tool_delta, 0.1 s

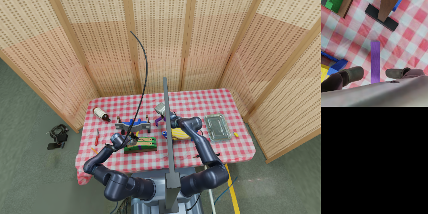R -27 1140 701, -13 99 -8, -57 -1 82, 35, tips -11 90 121, -27 120 149, -30 76 98, -43 78 82, -58 81 72. L -230 1076 544, -1 15 99, -5 99 -15, 69, tips -1 80 132, 13 135 150, 17 78 90, 32 83 76, 51 85 69. Camera 1282, -2 83 56, 100 2 0

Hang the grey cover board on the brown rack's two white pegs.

R500500500500500500505t500500500i500499500l500500500 L498500507501497497456t500500500i500500500
